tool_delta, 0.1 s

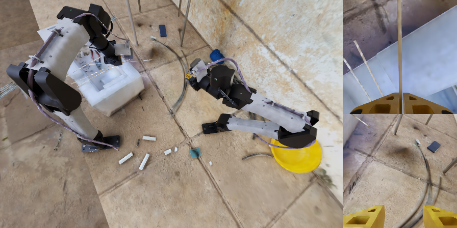R 134 438 355, -52 37 77, 68 -36 63, 32. L -231 496 445, 18 96 22, 19 19 -96, 1. Camera 702, 8 95 31, 100 -9 0

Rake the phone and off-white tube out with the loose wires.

R513490502508500484501 L542507480506510521499
